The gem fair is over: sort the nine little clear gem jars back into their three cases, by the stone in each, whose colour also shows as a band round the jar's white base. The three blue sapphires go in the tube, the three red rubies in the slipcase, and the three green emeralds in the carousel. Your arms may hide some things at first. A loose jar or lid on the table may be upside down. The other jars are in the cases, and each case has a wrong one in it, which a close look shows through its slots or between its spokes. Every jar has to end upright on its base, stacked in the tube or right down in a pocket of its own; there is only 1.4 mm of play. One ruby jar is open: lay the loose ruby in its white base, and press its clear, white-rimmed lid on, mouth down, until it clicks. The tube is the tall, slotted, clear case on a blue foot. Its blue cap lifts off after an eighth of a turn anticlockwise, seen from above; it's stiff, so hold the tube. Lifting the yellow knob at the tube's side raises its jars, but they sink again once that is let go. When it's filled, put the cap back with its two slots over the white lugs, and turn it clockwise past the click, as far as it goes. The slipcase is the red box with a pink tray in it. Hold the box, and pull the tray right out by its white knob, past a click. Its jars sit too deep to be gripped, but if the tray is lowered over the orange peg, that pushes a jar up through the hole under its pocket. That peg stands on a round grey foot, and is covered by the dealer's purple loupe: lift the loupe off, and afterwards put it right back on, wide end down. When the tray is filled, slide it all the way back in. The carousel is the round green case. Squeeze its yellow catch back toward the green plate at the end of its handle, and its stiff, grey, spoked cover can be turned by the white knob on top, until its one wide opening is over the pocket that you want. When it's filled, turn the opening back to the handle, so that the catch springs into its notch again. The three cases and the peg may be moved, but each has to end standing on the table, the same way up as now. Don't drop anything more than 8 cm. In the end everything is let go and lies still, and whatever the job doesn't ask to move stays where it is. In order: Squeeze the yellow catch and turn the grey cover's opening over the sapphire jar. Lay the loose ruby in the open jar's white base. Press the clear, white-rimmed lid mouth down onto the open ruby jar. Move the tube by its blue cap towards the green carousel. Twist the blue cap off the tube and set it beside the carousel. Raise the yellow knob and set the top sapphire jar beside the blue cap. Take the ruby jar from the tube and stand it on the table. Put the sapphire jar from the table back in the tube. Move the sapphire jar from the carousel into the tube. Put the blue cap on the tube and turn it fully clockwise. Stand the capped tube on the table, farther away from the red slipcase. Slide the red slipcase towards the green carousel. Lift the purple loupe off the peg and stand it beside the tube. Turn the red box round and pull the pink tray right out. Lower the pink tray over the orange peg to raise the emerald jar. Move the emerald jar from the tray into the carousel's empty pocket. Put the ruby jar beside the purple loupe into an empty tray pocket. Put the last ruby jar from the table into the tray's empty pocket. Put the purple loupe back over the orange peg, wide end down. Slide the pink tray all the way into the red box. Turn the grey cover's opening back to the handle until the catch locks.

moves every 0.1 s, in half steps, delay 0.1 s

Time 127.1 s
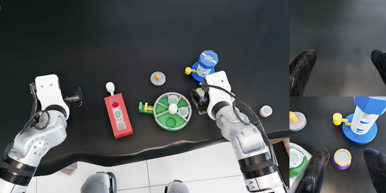C570 R543663316481562576596498527041e562627241 L449662316490568573599498515069e435628241

R491510493
R502506496
R516498502
R516498502502506498500
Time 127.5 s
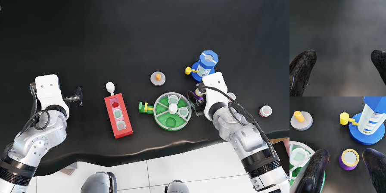C570 R541664315479563575596500527041e565624242 L449662316490568573599498515069e435628241

R508496501
R504496502
hold
hold
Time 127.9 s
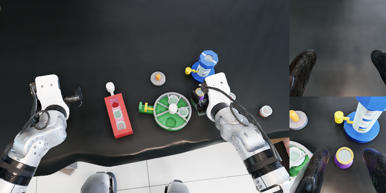C570 R542664315480562575597500526041e566623242 L449662316490568573599498515069e435628241

hold
hold
R454480487500498500528
R406464475500498500528
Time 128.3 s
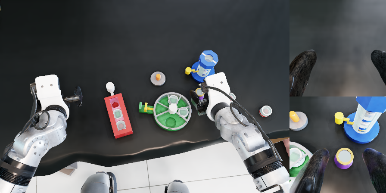C570 R541663315481562576597499525054e564624242 L449662316490568573599498515069e435628241

R375468462500496500515
R378482458
R380496458
R378504456498496496500
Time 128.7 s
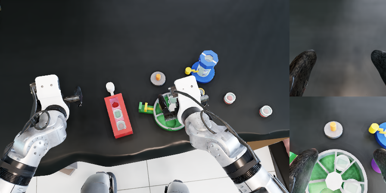C570 R520658310479561577596500527069e559628244 L449662316490568573599498515069e435628241

R380510456
R384512459
R378522460502498496500
R377536460501498494500
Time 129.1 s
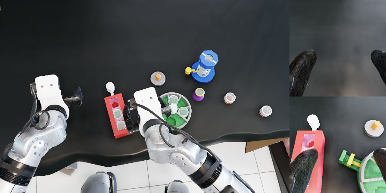C570 R495658302477562575596501528069e544634246 L449662316490568573599498515069e435628241

R420530473503498494500
R470520485501498494500
R497510492
R493504493
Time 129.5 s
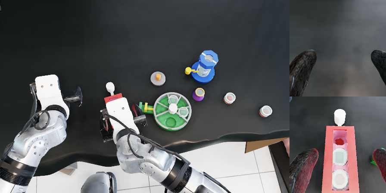C570 R486662300478561576596499528069e535636245 L449662316490568573599498515069e435628241

R491504493
R491502493
R493502495
R496500496
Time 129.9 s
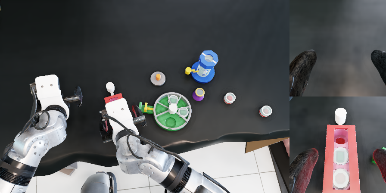C570 R486662299478561576596499529069e535636245 L449662316490568573599498515069e435628241

R498500496
hold
hold
hold
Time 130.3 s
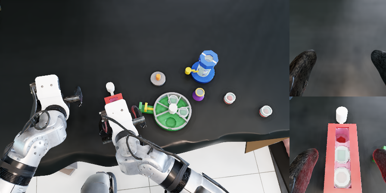C570 R485662299478561576596499529069e534636245 L449662316490568573599498515069e435628241

hold
R495510507
R491522511
R493532511
R499532508
R501530506
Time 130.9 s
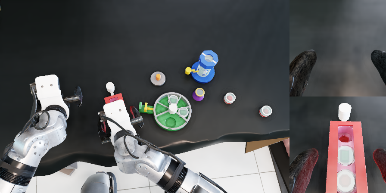C570 R484667300478562575596499530069e533636245 L449662316490568573599498515069e435628241

R500532504
R500522504
R502512502
R502504502500502500460
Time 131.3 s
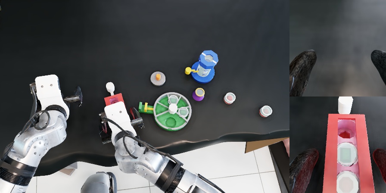C570 R484670300478562576596498529069e533636245 L449662316490568573599498515069e435628241

R500502502500502500460
R502502502500502500460
R502502500500500500460
R502502500500500500460
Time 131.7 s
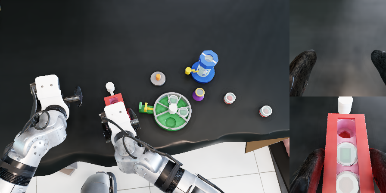C570 R484670300478561576596498529049e533636245 L449662316490568573599498515069e434628241

R502502500500500500460
R502486500 L515502476502526498471
R502470500 L531506452504552498471
R499472494500476500490 L545502438506570499484
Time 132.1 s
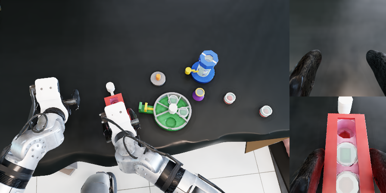C570 R485670300479562576596497529049e535636245 L449664311499569573600498503042e431625237

R491478491500450504490 L556498441510574497500
R490486487500432504490 L555498439509576495500
R477488478499426506490 L553500439507576495500
R479488476499426506490 L551502438508576497500
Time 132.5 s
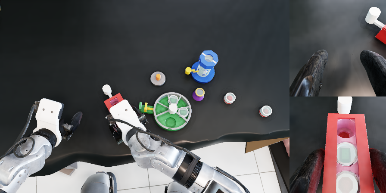C570 R487669298455563564580497560049e544632249 L458664300534566568591496458041e425618229

R481488478499428506490 L546506432508574499500
R486486484501428506490 L529506454504546500500
R490490487502430504490 L514504478502522500500
R497492490502430504490 L503502494
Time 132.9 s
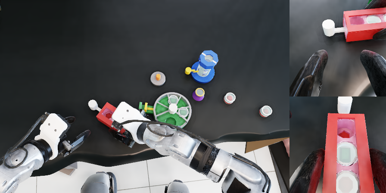C570 R485668294433563539550500586049e550626254 L464664292553563557574497433041e422614227

R499492492502430504490 L498502496
R499490492502430504490
R503490494504432504490
R502496500504456504490 L498504498
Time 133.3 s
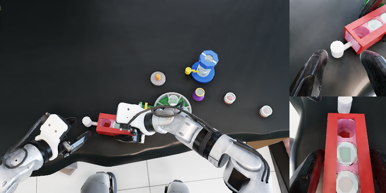C570 R486669291422562506508502600049e549622259 L464664291554563556573497432041e422614227

R505502509504484502490
R504506514
R500504514
R502502514
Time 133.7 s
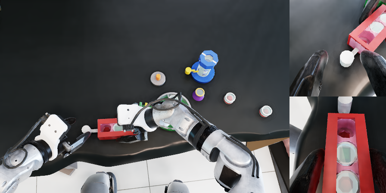C570 R486670290421561495494500600049e544621261 L464665291554563556573498432041e422614227

R505502511
R505502509
R505502509
R505502509
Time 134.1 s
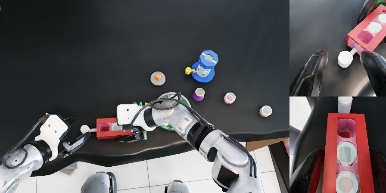C570 R485670290420560495493499600049e544622261 L464665291554563556573498432041e422614227

R505502509
R505502509
R505502509
R507498509 L506514501500496500500
R507496509 L515530504500492500500
R503494508 L511534507500492500500
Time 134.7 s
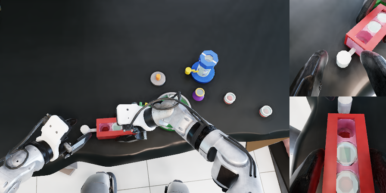C570 R485670290420560495493499600049e544622261 L465666291554563556574497433041e423615227

R503494508 L502530504
R503494510 L498526502
R503496510 L503522506
R503494510 L503514506
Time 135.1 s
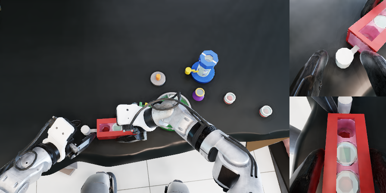C570 R485670290421561495493500600049e544622261 L466672292552563558576497435041e425619228

R503494510 L502506502
R501496510 L502500502502502500460
R501496508 L504498502502502500460
R501496506 L502498502500500500476
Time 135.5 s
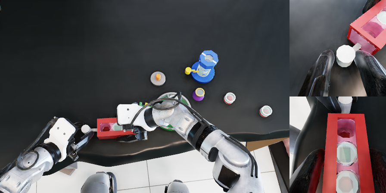C570 R486670291421561495494500600049e544621261 L466673292552563558576497435022e426620228

R500496504 L502498502500500500479
R500496504 L502498502500500500479
R498496504 L500500500500500500479
R498496502 L496500500
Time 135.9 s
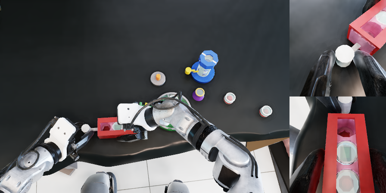C570 R486670291421561496495500600049e544621261 L466673292552563558576497435022e426620228

L492500499
R498498502 L488500499
L484500498
L463502496
L443502495
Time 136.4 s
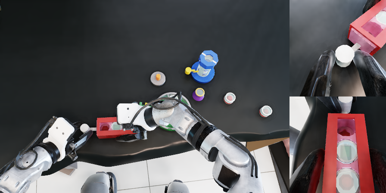C570 R485670291420560495494500600049e544621261 L464672292553562557575498433022e426619228

R504502504 L427504494
L423504493
L427502494
L425502495
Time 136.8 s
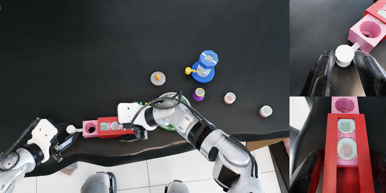C570 R486670291421561496495500600049e544621261 L453673291553562557575498434022e424617227

L429502494
L437502493
L447500494
L463500496
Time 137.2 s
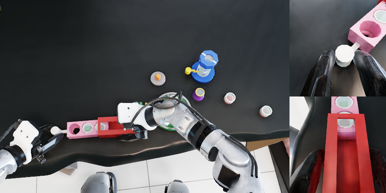C570 R486670291421561496495500600049e544621261 L444673291553562557575497434022e424617227

L467500496
L470502498
L470502498
L471502497
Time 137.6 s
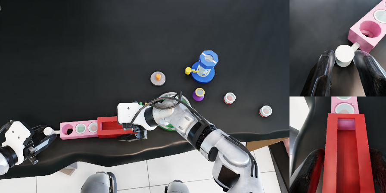C570 R486670291421561496495500600049e544621261 L440673290553563557575497434022e424617228

L473500497
L474498499
L474496503
R502502496 L480496504
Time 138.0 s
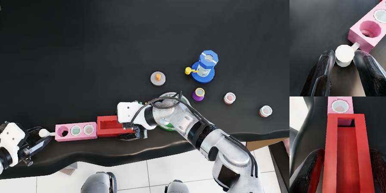C570 R486670292421561497495499600049e544621261 L437673289553563556574497433022e424617229

R502502496 L486496504
L490496503
L490496503
L490496503
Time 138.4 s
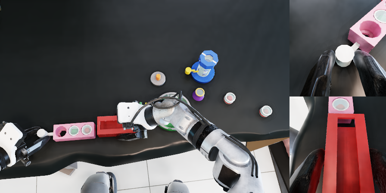C570 R486670292421561496495499600049e544621261 L436673289553563556574497433022e424617229

L490496503
L494496503
L496496502
hold
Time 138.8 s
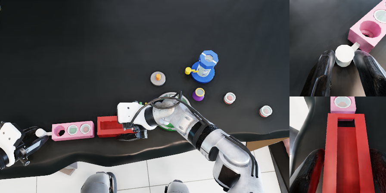C570 R486670291421561496495499600049e544621261 L435673289552563557576497435022e424617229

hold
hold
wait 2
R498500500500500502521
R500500500500500500521
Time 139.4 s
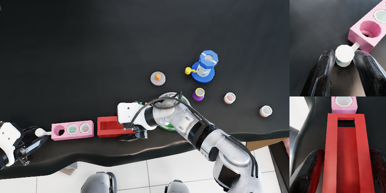C570 R486670291421561496495500600052e544621261 L435673290552563558576497435022e424617229

R500500502500500500517
hold
hold
hold
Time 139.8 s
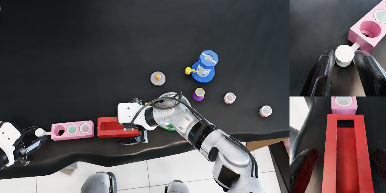C570 R486670291421561496495500600068e545621261 L435673290552563557576497435022e424617229

hold
R500466502 L500488500
R504434502 L500476500
R540432497500524502500 L488442536
R570450494498550504500 L476414571
